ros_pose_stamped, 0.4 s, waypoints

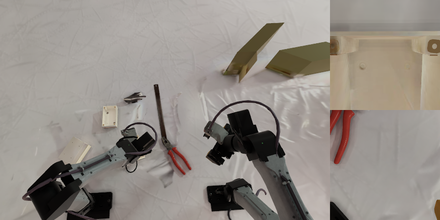R 186 -236 182, 20 26 -94, 79 -62 0, 93. L 220 112 16, 31 11 -95, 27 -96 -2, 93. Camera 42 -28 886, 39 -2 -92, -6 -100 0
right_pose: {position: {x: 0.1862, y: -0.2361, z: 0.1816}, orientation: {x: -0.887, y: -0.430, z: -0.151, w: 0.075}}
right_gripper: {position: 0.0930}
left_pose: {position: {x: 0.2205, y: 0.1115, z: 0.0163}, orientation: {x: -0.978, y: -0.130, z: -0.163, w: 0.032}}
left_gripper: {position: 0.0931}

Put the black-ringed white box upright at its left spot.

right_pose: {position: {x: 0.1865, y: -0.2361, z: 0.1817}, orientation: {x: -0.887, y: -0.431, z: -0.151, w: 0.075}}
right_gripper: {position: 0.0938}
left_pose: {position: {x: 0.2161, y: 0.1088, z: 0.0509}, orientation: {x: -0.978, y: -0.126, z: -0.165, w: 0.032}}
left_gripper: {position: 0.0940}
